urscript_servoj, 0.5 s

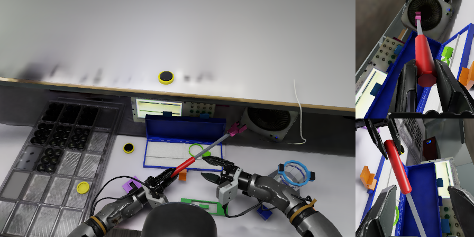R joints -45 -74 55 -7 4 -37 8, 287 -47 146, 38 89 -24, 44 6 90, 55. L joints -12 52 -36 -8 21 -25 13, 284 44 88, 65 -75 13, -30 -40 -87, 18. Camera -23 10 820, 57 5 -82, 10 -99 1
servoj([-0.7882, -1.3001, 0.9582, -0.1200, 0.0632, -0.6398, 0.1314]) # right
rq_move(85) # right
servoj([-0.2123, 0.9125, -0.6364, -0.1441, 0.3716, -0.4351, 0.2327]) # left
rq_move(199) # left

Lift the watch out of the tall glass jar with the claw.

servoj([-0.9583, -1.2412, 1.0029, -0.2079, -0.1381, -0.4342, 0.3615]) # right
rq_move(82) # right
rq_move(255) # left
